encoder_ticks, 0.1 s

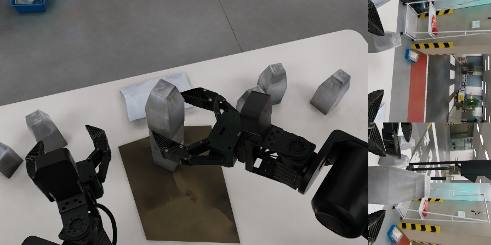R joints -21 -31 34 -104 -33 17 10, 568 -5 201, 69 70 -17, 71 -70 0, 86. L joints -13 22 -28 -105 34 23 42, 608 181 149, 95 12 -27, 12 -99 -1, 85. Camera 232 42 745, 48 -14 -87, -27 -96 0
1807,1693,2431,868,1671,2245,2157,86,1896,2303,1732,849,2432,2306,2526,85

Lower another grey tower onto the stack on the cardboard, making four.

1807,1693,2431,869,1671,2245,2157,86,1876,2264,1739,901,2411,2285,2567,85
